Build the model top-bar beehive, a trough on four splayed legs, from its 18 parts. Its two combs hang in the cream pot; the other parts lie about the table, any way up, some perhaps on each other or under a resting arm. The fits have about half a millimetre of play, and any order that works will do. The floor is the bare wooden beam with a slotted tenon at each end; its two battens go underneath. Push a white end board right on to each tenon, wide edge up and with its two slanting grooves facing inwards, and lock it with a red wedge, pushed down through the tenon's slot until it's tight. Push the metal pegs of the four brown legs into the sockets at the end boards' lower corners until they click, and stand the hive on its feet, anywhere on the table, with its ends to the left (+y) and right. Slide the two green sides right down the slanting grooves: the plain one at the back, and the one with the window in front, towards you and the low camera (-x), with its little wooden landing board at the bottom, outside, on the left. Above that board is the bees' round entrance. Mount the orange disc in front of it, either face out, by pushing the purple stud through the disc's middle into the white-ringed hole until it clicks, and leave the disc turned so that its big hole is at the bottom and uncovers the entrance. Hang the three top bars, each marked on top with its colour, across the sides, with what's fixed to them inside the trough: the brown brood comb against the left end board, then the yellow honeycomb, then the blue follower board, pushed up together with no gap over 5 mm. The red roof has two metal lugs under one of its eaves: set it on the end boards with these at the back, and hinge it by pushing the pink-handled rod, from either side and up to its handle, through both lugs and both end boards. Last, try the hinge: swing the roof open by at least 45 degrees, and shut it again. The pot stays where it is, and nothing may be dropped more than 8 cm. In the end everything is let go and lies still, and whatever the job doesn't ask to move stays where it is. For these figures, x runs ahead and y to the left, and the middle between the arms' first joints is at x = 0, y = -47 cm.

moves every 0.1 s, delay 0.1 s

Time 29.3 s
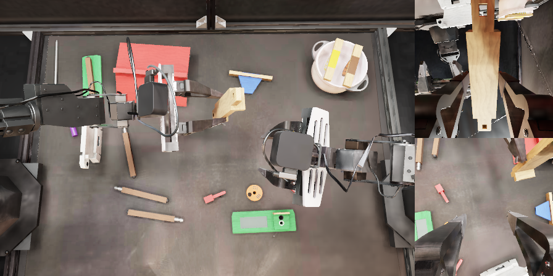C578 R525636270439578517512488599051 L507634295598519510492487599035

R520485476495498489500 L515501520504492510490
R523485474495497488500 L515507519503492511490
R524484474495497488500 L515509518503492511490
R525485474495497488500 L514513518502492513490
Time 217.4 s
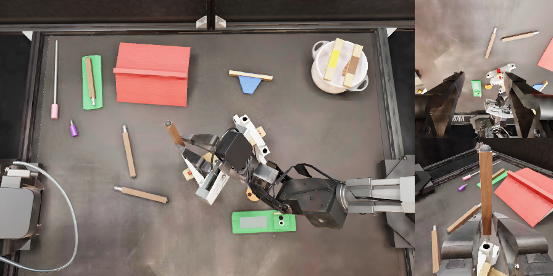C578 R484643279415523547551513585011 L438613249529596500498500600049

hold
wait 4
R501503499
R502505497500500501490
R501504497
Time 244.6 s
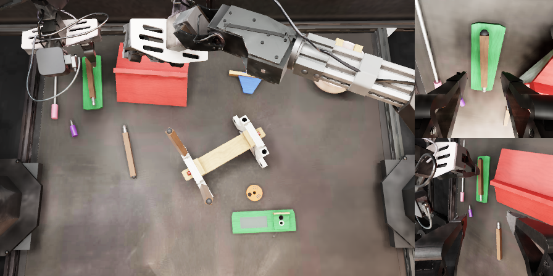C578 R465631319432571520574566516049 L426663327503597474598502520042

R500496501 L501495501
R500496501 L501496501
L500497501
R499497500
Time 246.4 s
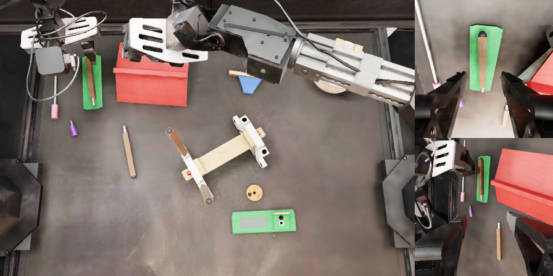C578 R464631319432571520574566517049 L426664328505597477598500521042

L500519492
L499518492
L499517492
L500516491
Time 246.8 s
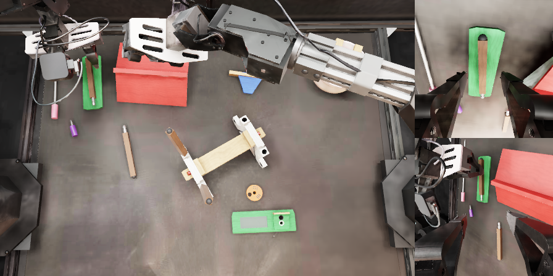C578 R464631319432571520574566517049 L426667328505597477598499521042

L500514492
L500514492
L500514491
L500514491
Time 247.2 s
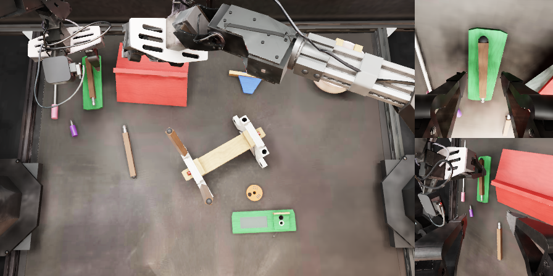C578 R464630319432571520573566517049 L426670327505597477598499521042

L500513491
L500511492
L501509492
L501508492
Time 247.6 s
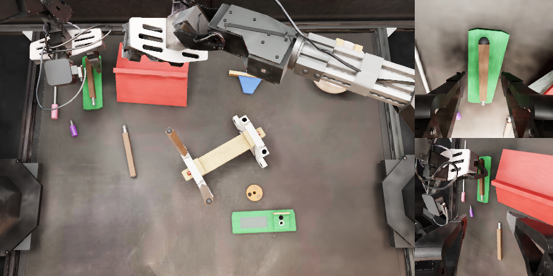C578 R464630319432571520573566517049 L426671327506597477598499521042

L500508493
L500508493
L500508493
L500506495
L500503496
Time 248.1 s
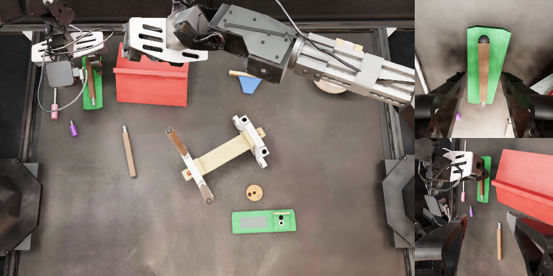C578 R464630319432571520573566517049 L426672325505597476598501520042

L499502498
hold
hold
hold
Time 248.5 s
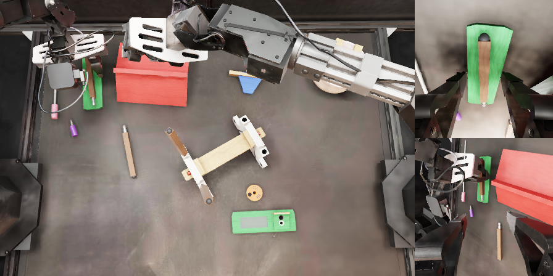C578 R464630319432571520573566517049 L426673325504597475598501520042

hold
L500500500500501500460
L500500500500500500460
L500499500500500500472
L500499501501500500489
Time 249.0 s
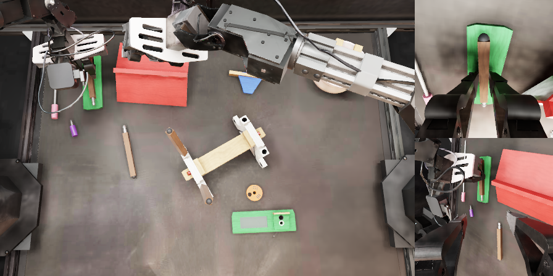C578 R464630319432571520573566517049 L426673325504597475598501520011

L500500500500500500489
L501500500500500500489
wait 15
R511502497500497501496 L501485500
R521504494499494503500 L502470500501500500490
R519500497499496503500 L504470501
R521500500498497503500 L514469500508501499490
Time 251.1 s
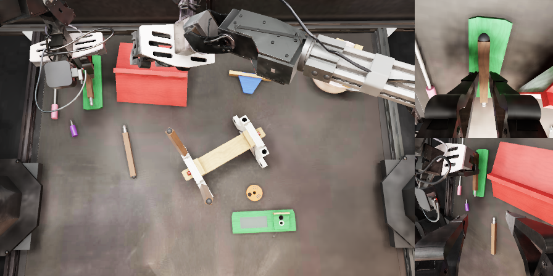C578 R468632317431570516572566521047 L426669324503597474598502520011

R523501497498495504500 L524471496512501499490
R524502495498494504500 L530470493514501499490
R525502495497495504500 L531472490515502499490
R526503495496495503500 L531473490515501499490
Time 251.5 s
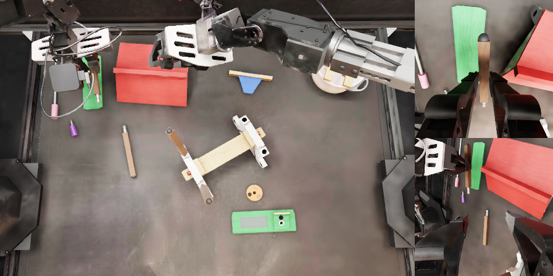C578 R478633316427568509567569526046 L436659322503599488598499519011

R525504494496495503500 L531474491515501499490
R526505493496494503500 L531475491515502499490
R528506494496493504500 L532474491516502499490
R528505493496493504500 L532474493516502499490
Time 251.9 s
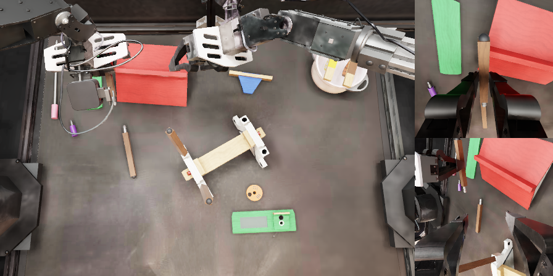C578 R487635314424565501562572530046 L446652318502600505598497518011

R532506493496493504500 L534471494516502499490
R535507492496492504500 L535469495516502498490
R535508491495492504500 L534470494516502498490
R536509491495492504500 L534469494516502498490
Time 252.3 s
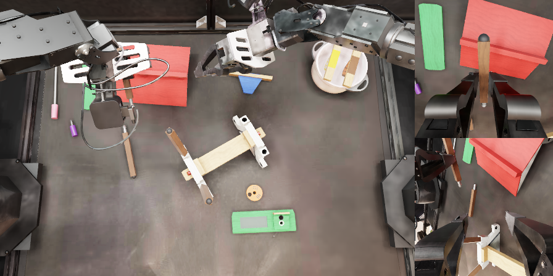C578 R499637312422562492555575535046 L458644315502597522599495516011

R537509489495491504500 L535469493517501498490
R537508490495491504500 L535469493516501498490
R537508490495490504500 L535472493515502499490
R537509490495490504500 L535474494516502500490
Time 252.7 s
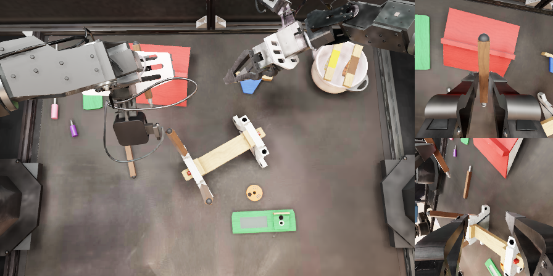C578 R512639309421558481548579539046 L469634312503592540599491513011

R537510489494490504500 L534474494515501499490
R534509490495491504500 L535473493516502499490
R532508490495491504500 L535472493516501499490
R530508491495492503500 L535473493515501499490
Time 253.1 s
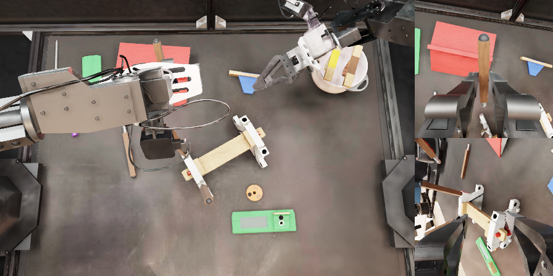C578 R525641307421553469539582542046 L481627309503583555599489510011

R526507492496493503500 L535473492515501499490
R523508491496494502500 L535473493516501499490
R520507492496494502500 L535473493516501499490
R517508493496495502500 L536474492517501498490
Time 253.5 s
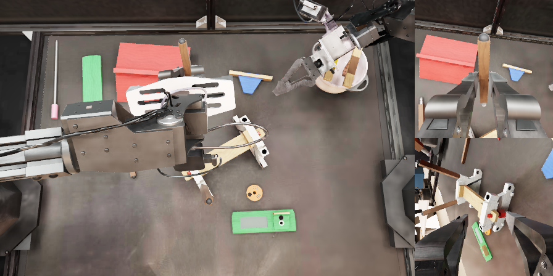C578 R533642305422550463533584544046 L493619306503573569599489507011

R516507494496496502500 L537477490518501498490
R513508494495497501500 L533479492516501498490
R508507496495498500500 L533488491516501498490
R503506497496499500500 L536496492517501498490
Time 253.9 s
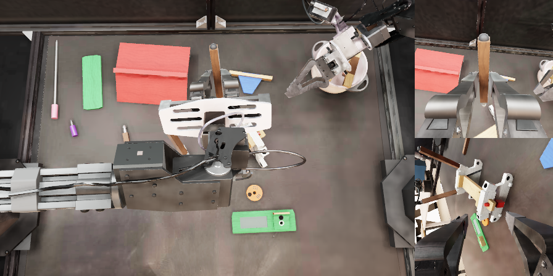C578 R538642304423549460530585544046 L503615302504560580599488504011

R501507496496499500500 L532499493514501498490
R500507497496500500500 L522511496510501498490
R500506497496500500500 L513521499507501497490
R500506498497500500500 L509526501505501498490
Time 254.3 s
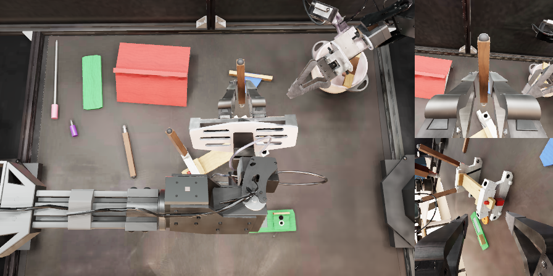C578 R538643304423549459530585544046 L512621300504548587599487502011

R500504498 L506528501503501499490
R500503499 L503524502
L502521502
L502511501
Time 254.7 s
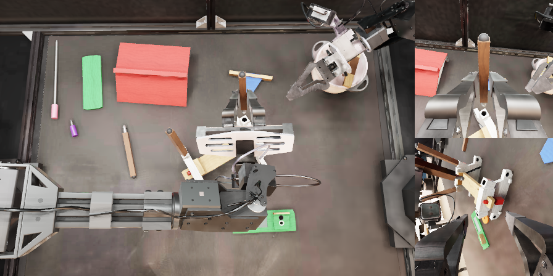C578 R538644303423548458530586542046 L514632300505547588599487502011

L502508500
L502507500
L502506500
L502505499
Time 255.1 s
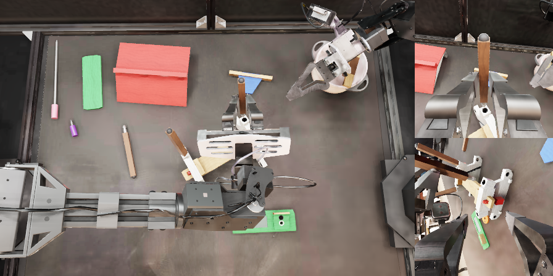C578 R538644303423548458530586542046 L514637300505547588599487502011

L502502499
L502501499
L503501500
L503503499
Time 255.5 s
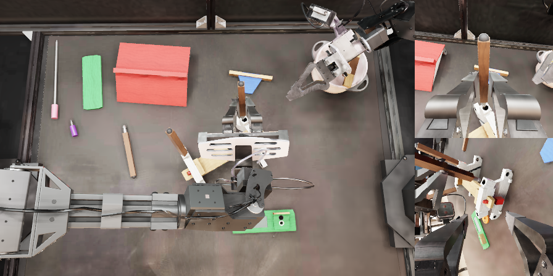C578 R538644303423548458530586542046 L514639299504547588599487502011

L503503498
L503499499
L503497499
L502497499
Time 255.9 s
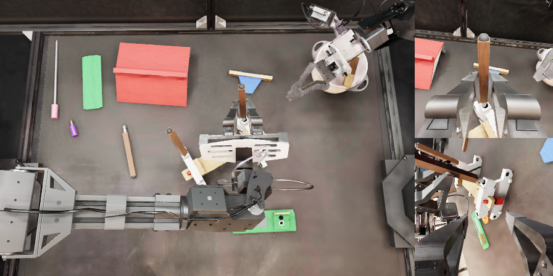C578 R538644303423548458530586542046 L514641299505547588599487502011

L501496500
L502496499
L501496500
L501496500
L501497500
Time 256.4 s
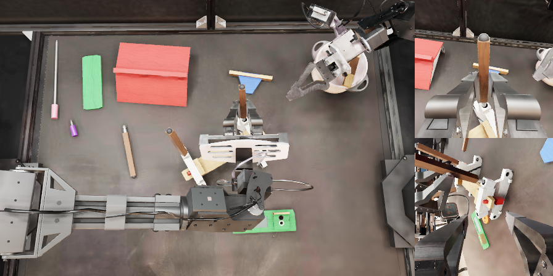C578 R538644303423548458530586542046 L514641299505547588599487501011

L500496500
L500497501
L501496500
L500497500
L500497501
L500496501
L501497500
L501497500
L500498500
L500498500
hold
L500497500
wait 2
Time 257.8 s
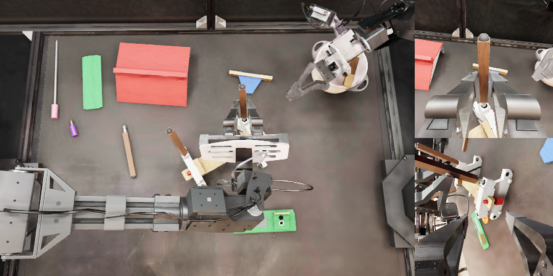C578 R538644303423548458530586542046 L515640299506546589599487501011

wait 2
L501500501500500501490
L502499502499501502490
L501499502
L501500502
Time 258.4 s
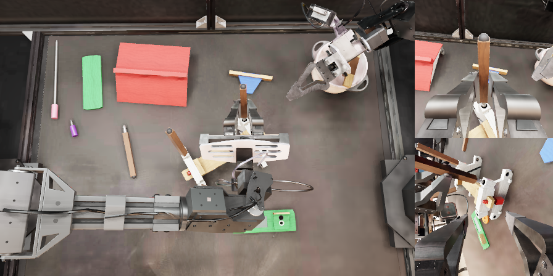C578 R538644303423548458530586542046 L515640299506547588599488500011

L501501502
L501502502
L501502501
L501503501
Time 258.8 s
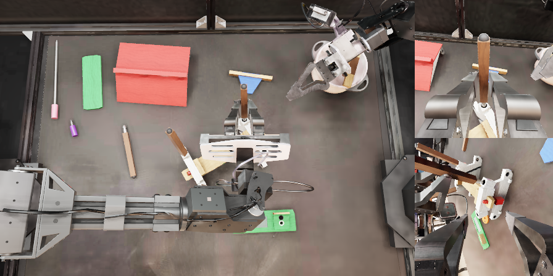C578 R538644303423548458530586542046 L515640299506547588599488500011

L500505501
L501506501
L501509500
L501512500
L501513500
L501516500
L501518498
L500519499
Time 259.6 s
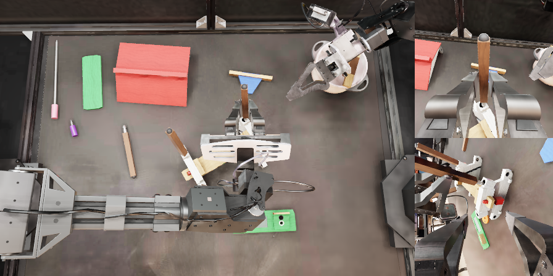C578 R538644303423548458530586542046 L515640299506547588599486500011

L501520498
L501523496
L501524496
L500500500500500500490
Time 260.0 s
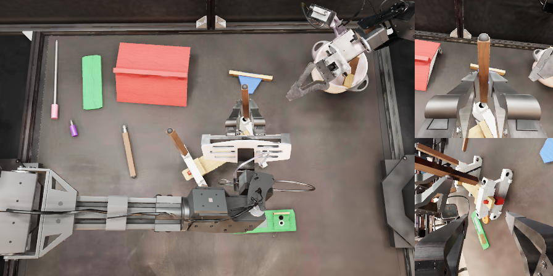C578 R538644303423548458530586542046 L516640299507545589599485500011

L500500500
hold
L500503500
L500502501498501502490
L500502502496501504490
L500502504497501504490
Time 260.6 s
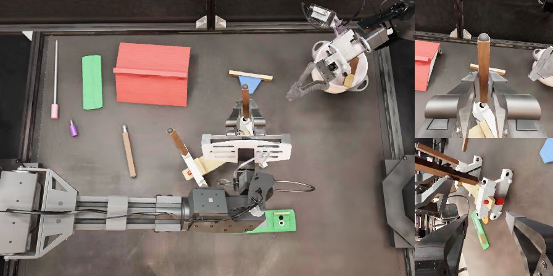C578 R538644303423548458530586542046 L516640299506546588599487499011

L500501503
L499501502
hold
L500500501
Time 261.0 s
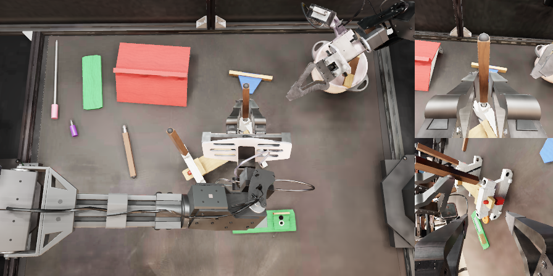C578 R538644303423548458530586542046 L516641299506548587599489499011

L499502502
L501502500
L500503500
L500503501
L500505500
L500508499
L500511498
L501512498
L500514498
L500517498
L501517497
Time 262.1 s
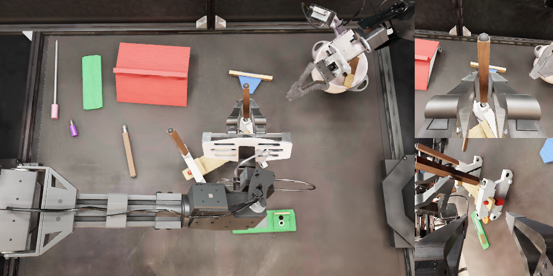C578 R538644303423548458530586542046 L516641299507549587599488499011

L500520497
L501520496
L500520497
L500519496
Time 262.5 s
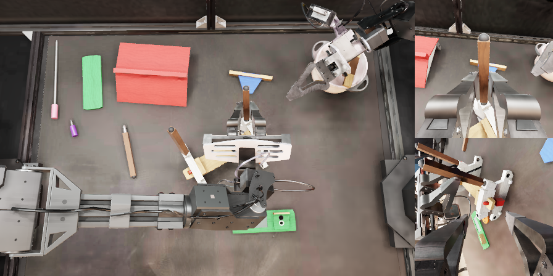C578 R538644303423548458530586542046 L516644299507549587599488499011

L500519496
L500517497
L500514497
L500512498
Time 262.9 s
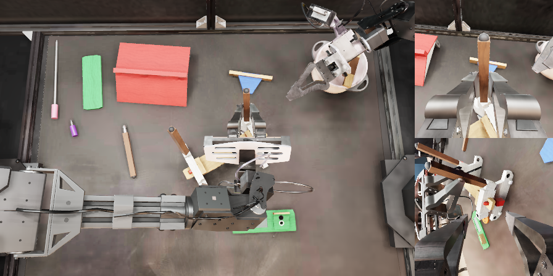C578 R538644303423548458530586542046 L517645298507549587599488499011

L499513497
L499513498
L499512498
L499512498
L500500500500500500490
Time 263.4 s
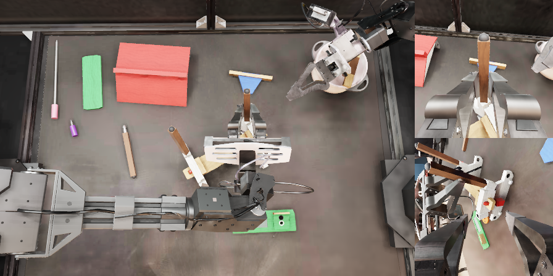C578 R538644303423548458530586542046 L517645298507547588599488499011

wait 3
L500502499500500500516
L500502500500500500516
L500501499500500500512
hold
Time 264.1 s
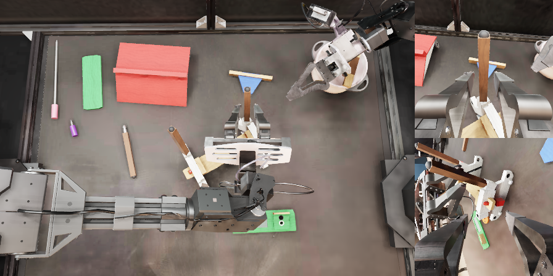C578 R538644303423548458530586542046 L517645298507548588599488499024

hold
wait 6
L499492488
L498483475
L499484475
